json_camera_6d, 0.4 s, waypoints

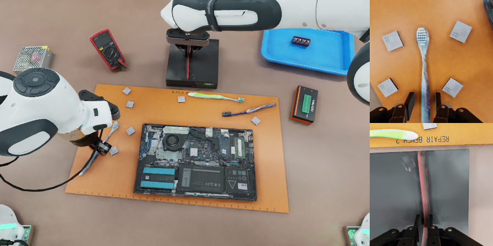R 14 -250 845, -1 43 90, -100 -9 3, 13. L -267 80 730, -2 44 90, 88 44 -19, 36. Camera 709, 0 -43 -90
{"right": {"position": [0.014, -0.250, 0.845], "rotation": [-0.093, 0.900, -0.426, -0.996, -0.088, 0.031], "gripper": 0.013}, "left": {"position": [-0.267, 0.080, 0.730], "rotation": [0.478, -0.786, 0.391, 0.878, 0.437, -0.195], "gripper": 0.036}}

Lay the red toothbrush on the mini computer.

{"right": {"position": [0.015, -0.249, 0.844], "rotation": [-0.104, 0.899, -0.426, -0.995, -0.095, 0.042], "gripper": 0.000}, "left": {"position": [-0.267, 0.080, 0.730], "rotation": [0.479, -0.787, 0.390, 0.878, 0.437, -0.196], "gripper": 0.036}}
